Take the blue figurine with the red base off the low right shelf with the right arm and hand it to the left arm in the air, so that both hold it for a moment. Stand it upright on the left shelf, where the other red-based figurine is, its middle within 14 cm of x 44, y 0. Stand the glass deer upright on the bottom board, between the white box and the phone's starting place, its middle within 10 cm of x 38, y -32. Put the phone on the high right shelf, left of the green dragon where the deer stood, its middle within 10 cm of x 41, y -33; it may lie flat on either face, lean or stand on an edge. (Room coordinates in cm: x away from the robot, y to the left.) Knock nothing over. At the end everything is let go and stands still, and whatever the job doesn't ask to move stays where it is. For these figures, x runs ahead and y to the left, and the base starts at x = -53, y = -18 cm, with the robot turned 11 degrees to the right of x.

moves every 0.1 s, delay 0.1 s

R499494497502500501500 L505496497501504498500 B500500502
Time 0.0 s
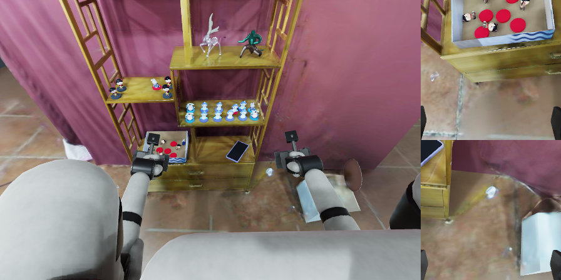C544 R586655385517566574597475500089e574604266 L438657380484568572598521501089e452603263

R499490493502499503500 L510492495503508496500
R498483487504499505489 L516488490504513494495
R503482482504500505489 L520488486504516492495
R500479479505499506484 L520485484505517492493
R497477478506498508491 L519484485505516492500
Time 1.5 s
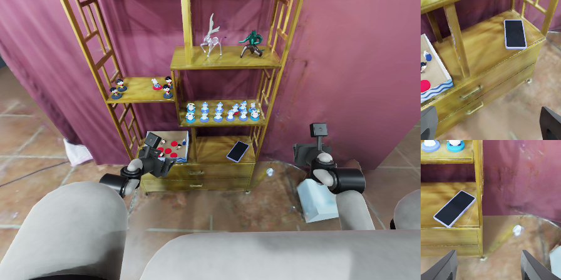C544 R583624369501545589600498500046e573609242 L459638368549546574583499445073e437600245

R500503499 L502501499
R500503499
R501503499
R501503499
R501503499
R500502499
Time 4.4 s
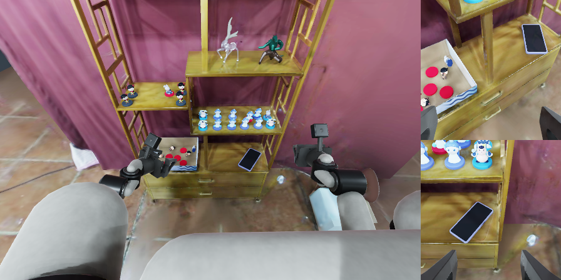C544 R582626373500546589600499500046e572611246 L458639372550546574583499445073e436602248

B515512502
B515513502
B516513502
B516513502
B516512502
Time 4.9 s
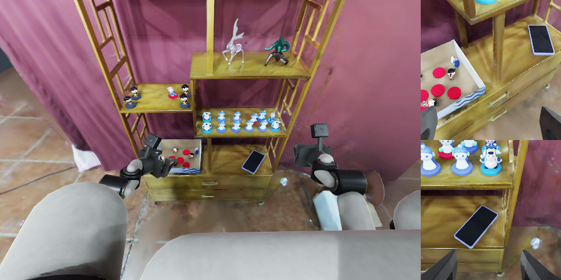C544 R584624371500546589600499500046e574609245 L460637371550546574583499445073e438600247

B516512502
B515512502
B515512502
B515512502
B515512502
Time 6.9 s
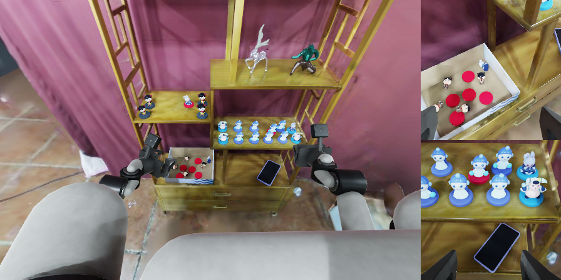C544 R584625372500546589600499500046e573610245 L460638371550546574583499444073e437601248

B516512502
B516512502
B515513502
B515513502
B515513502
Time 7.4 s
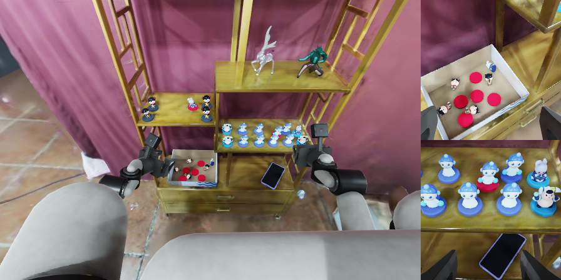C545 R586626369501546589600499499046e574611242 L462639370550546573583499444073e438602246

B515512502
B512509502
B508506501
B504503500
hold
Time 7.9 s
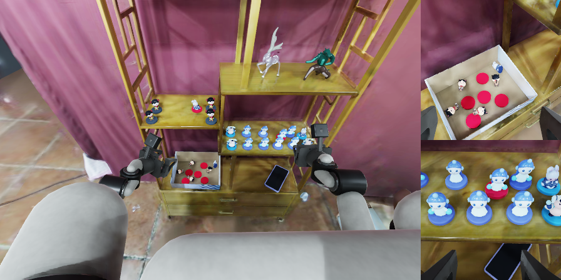C544 R587625372500546589600499501046e578610247 L463639371549546574584499445073e441601246

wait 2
R502503512498499500500
R505506524495498500500
R507506534494497500500
R506502537495496500500
R507504537495497499500
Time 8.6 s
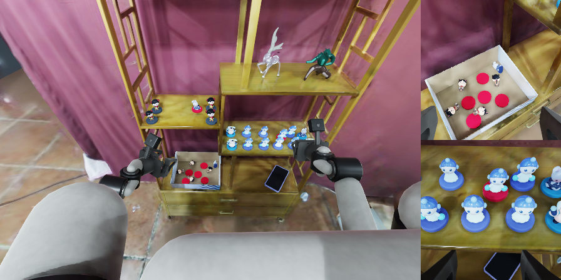C544 R589629382496553585600501504046e581607258 L463639370549546574584499445073e441601246

R506505537495497499500
R504505537494497499500
R505504536494497499500
R502502535495498499500
R499502531495499499500
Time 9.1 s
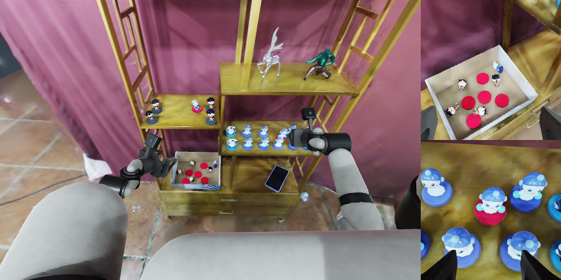C544 R592634399494563577600500508046e584599277 L463639370549546574584499445073e441601246

R496501527496499499500
R497499523497499499500
R499498515
R497499512499499499500
R497501511
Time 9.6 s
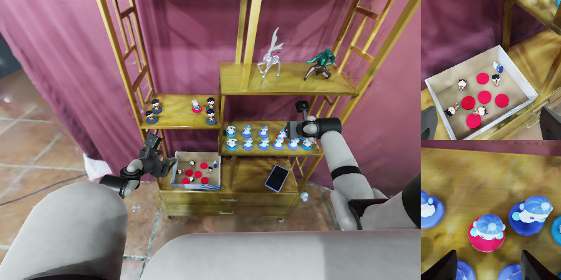C544 R591636408494568573600500509046e582591290 L463639370549546574584499445073e441601246

R497502510499500499500
R497499511499500499500
R498499510
R498499510499499499500
R497499509
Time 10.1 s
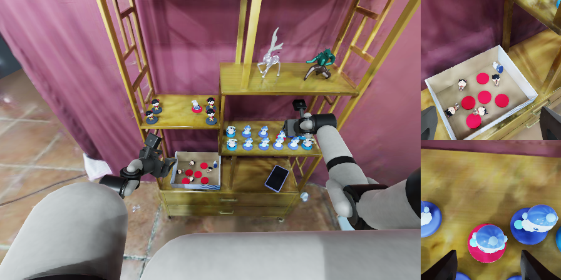C544 R591638412494570571600500508046e580586294 L463639370549546574584499445073e441601246

R497499507
R497498505
R499499502
R499500501
R499499502
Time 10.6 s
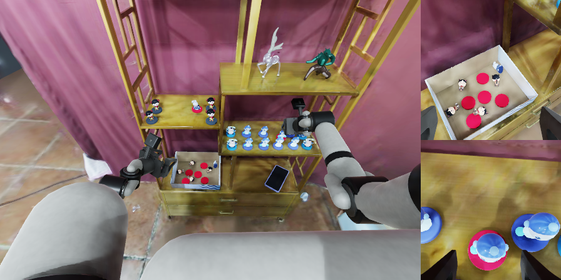C544 R590637413494570571600500508046e580584297 L463639370549546574584499445073e441601246

R499499502
hold
hold
hold
R500506504499500500500
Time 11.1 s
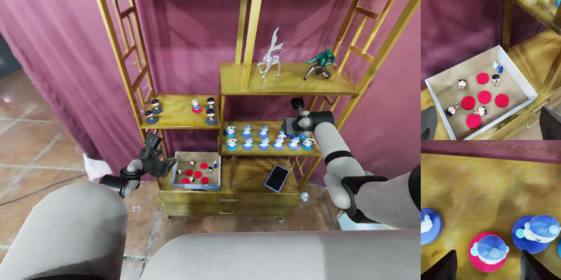C544 R590637414494570571600500509046e579583298 L463639370549546574584499445073e441601246

R500512508498500499500
R500509506
R499504506499500500500
R502504507
R502506505
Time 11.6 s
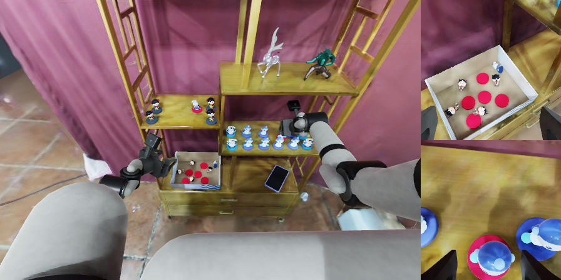C544 R590643416495572569599498510046e576577303 L463639370549546574584499445073e441601246

R501504503
R500503503
R501503503
R499505503
R499507503499500501500
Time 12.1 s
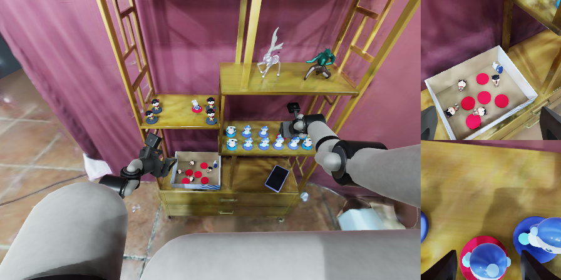C544 R590645417495572569600498510046e573571308 L464638371550546574583499445073e441602246

R501507501 L498503500
R502504500500501500466 L499504499
R502503499500501501466
R502502498499501500480e497498502 L500497500
R504503498499501500481e496497502 L500498500
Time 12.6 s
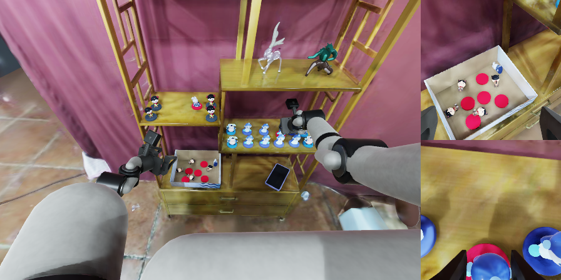C544 R585641417493573568599499512031e571568307 L461635368549546574584498446073e439600244

R504503498500501500481 L500497500
R503501499500501500481
hold
Re495501501
Re495501501
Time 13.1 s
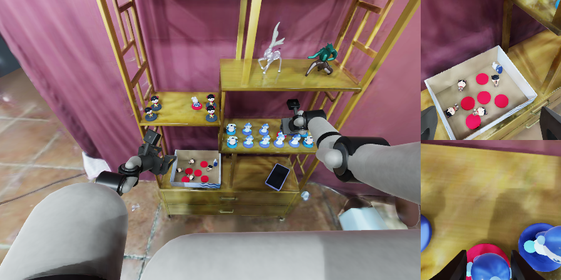C544 R586641417493573568599499511031e571568307 L461634368549546574584499446073e439600244

Re495501501
Re495501501
R500502500e495501501
R500502499e495501501
R500503499500500500484
R498504499500500501485
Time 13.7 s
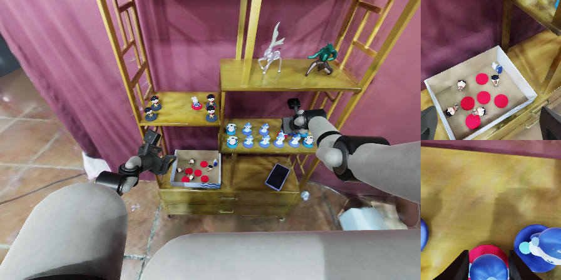C544 R587640417494572569599498511028e571567308 L461634368549546574584499446073e439600244

R499504499499500501485
R500504498
R499503498
R500503499
R499503499
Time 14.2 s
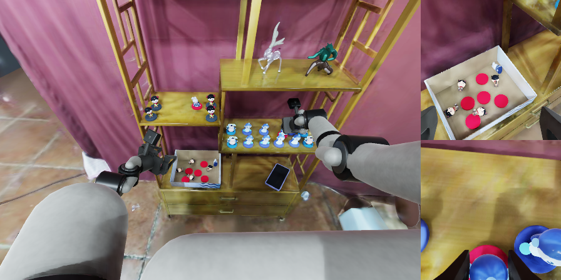C544 R587640418494572569599499511027e571568308 L461634368549546574584499446073e439600244

R499503499
R500503498
R500503498e500513494
R500503498
R500505498
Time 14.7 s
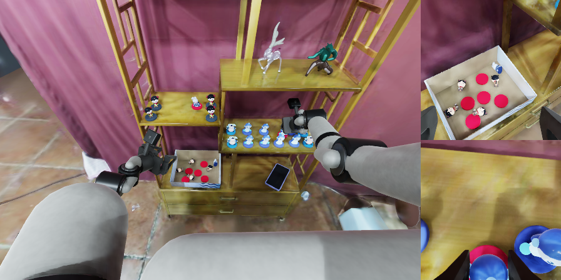C544 R587640418494572569599498511027e570569307 L461634368549546574584499446073e439600244

R500503499
R499503498e502508496
R500503498e503511494
R500503498
R500503498
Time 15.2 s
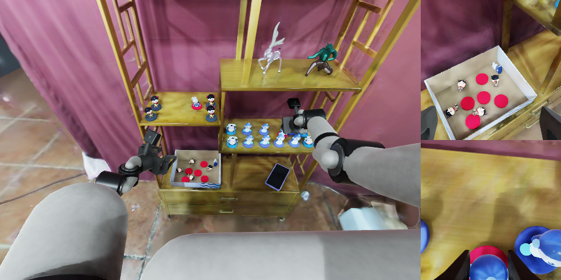C544 R587640418494572569599499510027e570570307 L461634368549546574584499446073e439600244

R501503498
R501501498 L503500499
R500498498 L507499498500502500500
R500488498504500500490 L511498496500503500500
R502478498509501500490 L513499495499504500500
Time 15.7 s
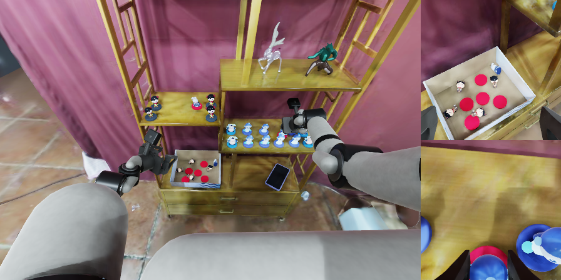C544 R586639417493572569599500511024e571575303 L462633368550546574583499444073e439600244

R505471494513501500489 L517497494499505500500
R505466492515500500500 L518497493500505500500
R501465487517500500500 L520495493500506500500
R498465482518500501500 L521497491500506500500
R498477486512500501500 L514499494500504500500
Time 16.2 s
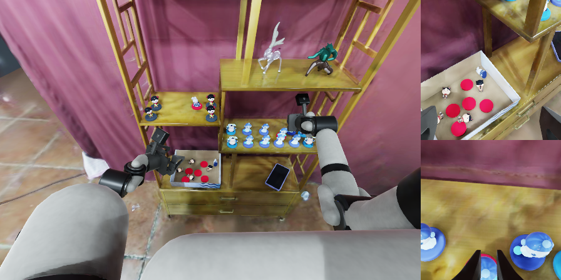C544 R586625411491553585599500510011e574593287 L471630365556546569578498438073e438599243

R499485480506499500500 L512499495500504501500
R494483473504497499500 L513499494499504501500
R491481468503496499500 L516497494500505500500
R488491466501495500500 L514496495501504500500
R487493465501495500500 L514497495500504501500
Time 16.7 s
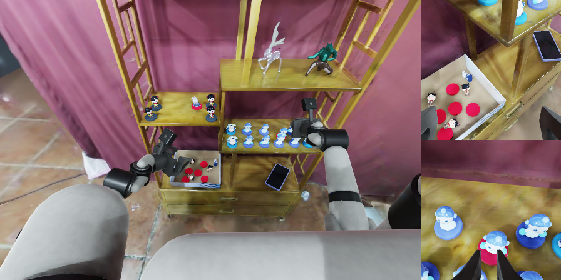C544 R584622398488549586599500514011e575603272 L478629363560546565574498433073e437599243

R487493465501495499500 L515496495500505501500
R492493478 L509499497500503501500
R487492480500496499500 L509497498501503501500
R479489477500493499500 L513495497501504501500
R474488474500492499500 L515495496500505501500
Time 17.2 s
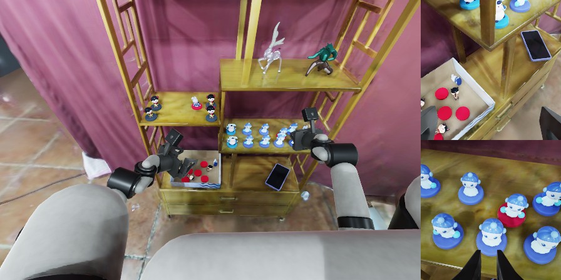C544 R579621384483551585598499521011e577606260 L484627360564546562570497429073e436598243

R468493478498490498500 L514494497501505501500
R460491484498487498500 L514494497501505501500
R462488488498486498500 L514495496501504500500e494495506
R464487490498487497500 L514495496501504500500e493494506
R462487491498487497500 L513494497501504501500
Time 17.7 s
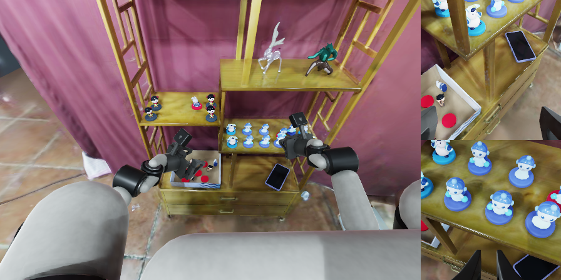C544 R564623375470558576592498538011e582606255 L491626358568547556565497424073e435597245

R459485492499486497500 L514492498501504501500
R462485492499487497500 L514493498501504500500
R461486491499487497500 L514494497501504500500
R462486491499487497500 L514495497501504501500
R463486491499487497500e516487515 L514494497501504501500
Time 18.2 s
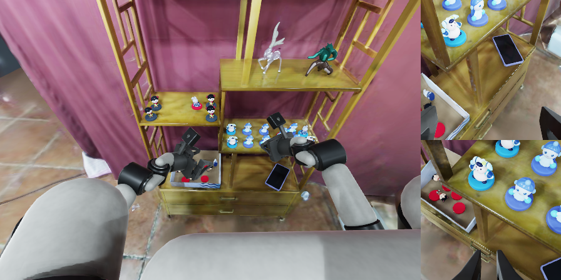C544 R545622369457564563582499558011e587602259 L498623356572546552560497420073e434596247

R463485491499487497500e515486518 L512495497501504501500
R463486492499487497500 L512495497501504501500e494494508
R464487492499488497500 L510496497501504501500e493493508
R468489492499489498500 L507495500
R472489493500490499500 L505496501501501500500
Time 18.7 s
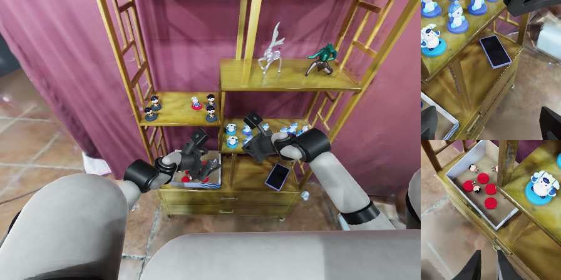C544 R528620364448569550568499573011e591597267 L503622354574547548555498417073e433594249

R479489495500492498500 L506497500
R484490496500495498500 L504498501
R487490497501496499500 L504498500501501500500e495495506
R487491497501496500500e504493509 L503497501e494493507
R486491497501495500500e505492509 L502497502
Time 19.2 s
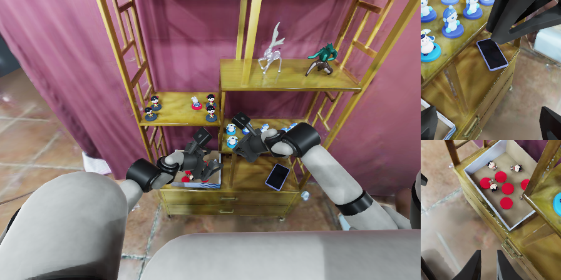C544 R521620362446572543562500579011e591594272 L506621353576546546553497416073e432593250

R488489498502496500500 L501499502501501501500
R489490498502496500500 L502500501
R487491496501496500500 L501499502
R488490497501496500500 L502500501
R490490498502497501500 Le495494506
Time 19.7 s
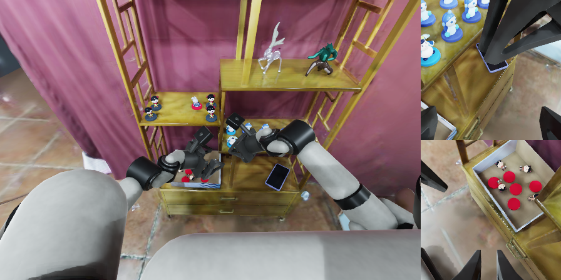C544 R518620361445574540558499581011e592592275 L507620353576546546553498415073e431592251

R493491498 Le495494505
R494492498e503497503 L498499503
R494491499e503496504 L498500503
R494491499 L498500503
R495491499 L499499503
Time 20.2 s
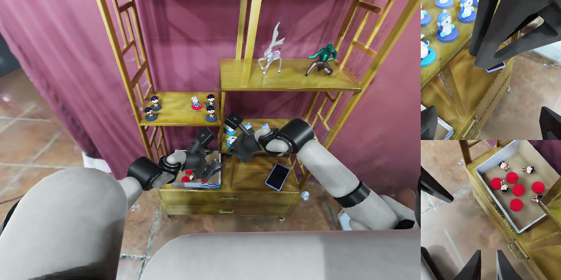C544 R517620361445573539558500582011e592591276 L508620352576546546552498415073e430591252

R495493498 L499500503
R497496499
R499498500
hold
hold
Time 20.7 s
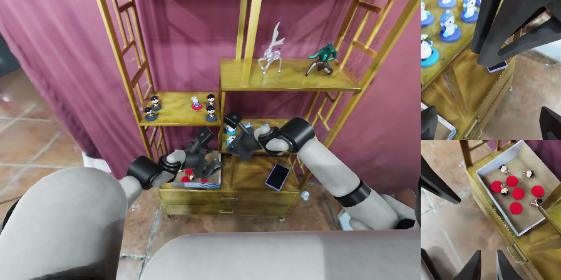C544 R516618360444573540557499582011e592591275 L507620353576546546553498415073e430590252

hold
R509501502501504501505
R519501505502508502505
R531504508503512503510
R536506508503514503507
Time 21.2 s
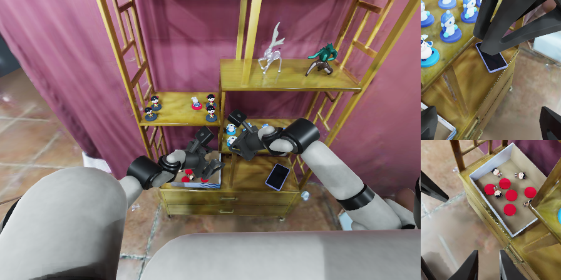C544 R522617363446569547564498577018e593593272 L507620353576546546553498415073e430590252

R527506504502511502500
R526506504502511503508
R531503507503513504508
R530504507502512503505e499507485
R525505504502511504508e499507486
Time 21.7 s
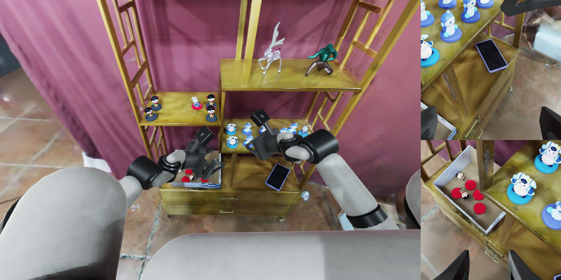C544 R537618367454564561579498561028e592599262 L507620353576546546553498415073e430590252

R534504507504514503508
R533506506503513502505
R525506504502510503506
R531503507503512503506
R535504508502513502500
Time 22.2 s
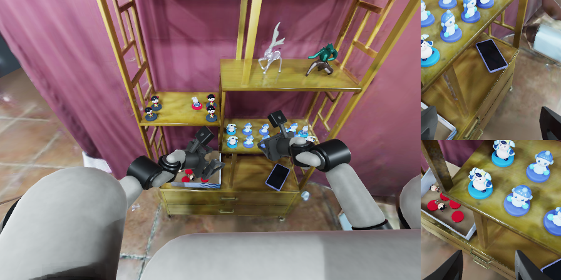C544 R552618371465558574590498544040e590602256 L507620353576546546553498415073e430590252

R532507505501511502500e497504493
R536507506502511501500e499503494
R542507507502512500500
R525507503500507501500
R522507503501507501505
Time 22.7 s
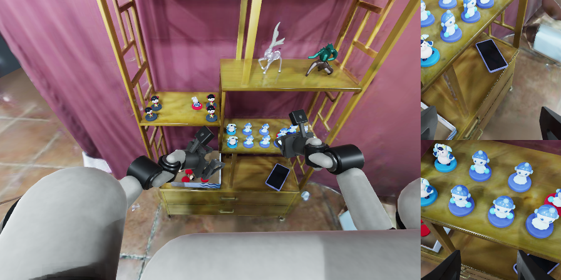C544 R568619374477555580596498528040e588604254 L507620353576546546553498415073e430590252

R526505505502508501505
R531507504501510501500
R525507503500508501500
R517505502500505501500e501501499
R516505501500504500500
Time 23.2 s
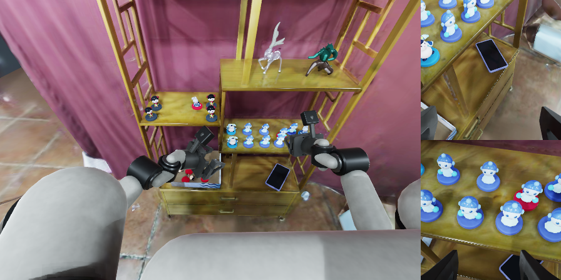C544 R577620377485553584598500517044e586605253 L507620353576546546553498415073e430590252

R514504501501504500500
R515504501500504500500
R513504501500504500500
R512504501500503500500
R512503501500503500500
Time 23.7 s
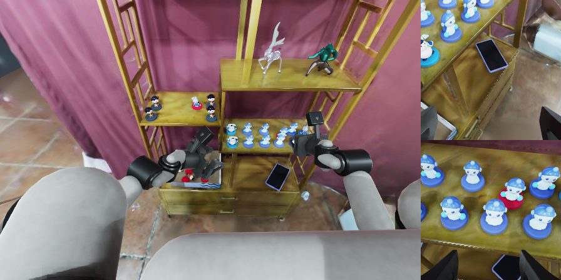C544 R581621378489551585599499514044e586605253 L507620353576546546553498415073e430590252

R513503501500504500500
R509503501
R507502500
R506502500
R505501500
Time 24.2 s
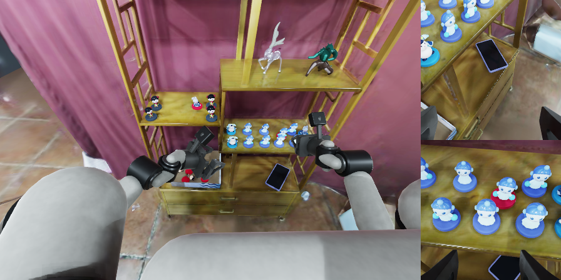C544 R584621378491551585599499511044e586605253 L507620353576546546553498415073e430590252

R504502500
R504502500
R504502500
R503501500
hold
hold
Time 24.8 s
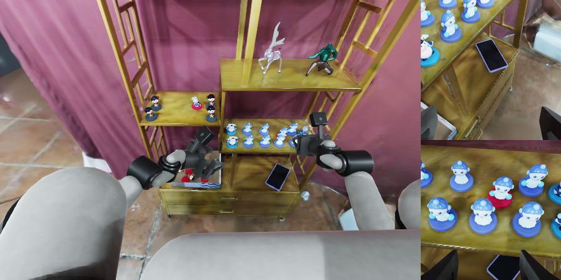C544 R585621378491551585599500510044e586604255 L507620353576546546553498415073e430590252

hold
R502504509497500501500
R504508518494501501500
R504509528491501502500
R500509533490500503500
R503506529492500502500
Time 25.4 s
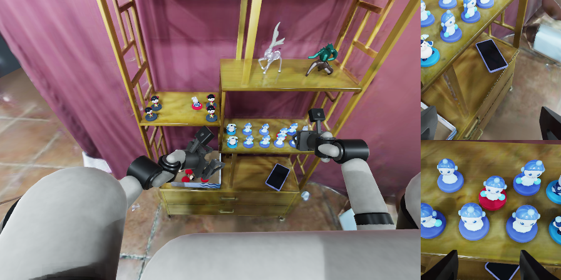C544 R588626387493561579600503507044e586601266 L507620353576546546553498415073e430590252

R500505529492500502500
R499510531491500502500
R497508526493499502500
R496502524495498502500
R495504522495498502500
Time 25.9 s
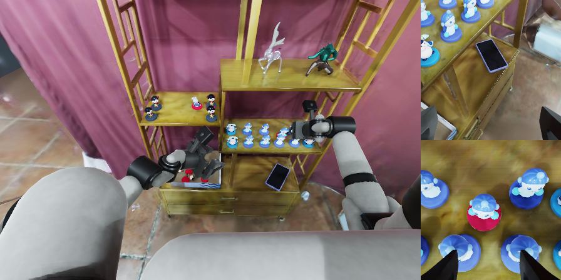C544 R589630400491570570600507505044e584591284 L507620353576546546553498415073e430590252

R495506520496498502500
R495502518497499501500
R496502511
R494501510499498501500
R495502509
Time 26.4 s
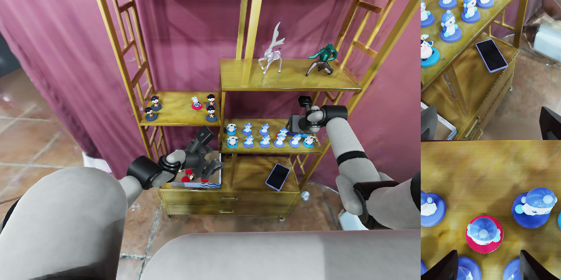C544 R588632408489574566599510506044e582583294 L507620353576546546553498415073e430590252

R497504507498499500500
R496502508498499500500
R495502509
R496501509499498500500
R496501505
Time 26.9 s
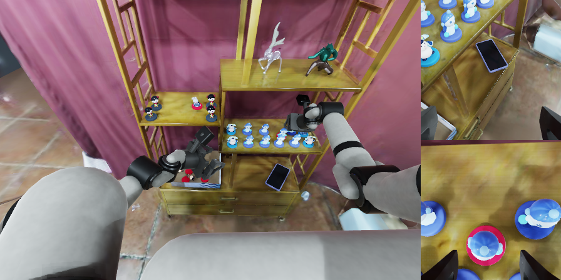C544 R588634411488576564599511505044e580578299 L507620353576546546553498415073e430590252

R496500503
R497501501
R497501501
R497502500
R498502500
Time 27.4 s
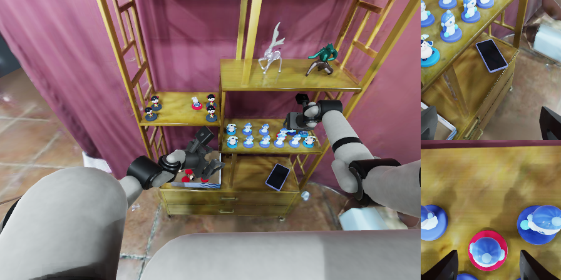C544 R587633412487576564599511506044e579576300 L507620353576546546553498415073e430590252

R498501500
hold
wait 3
R499506501499501497500
R498510503498502495500
R495512505498502493500
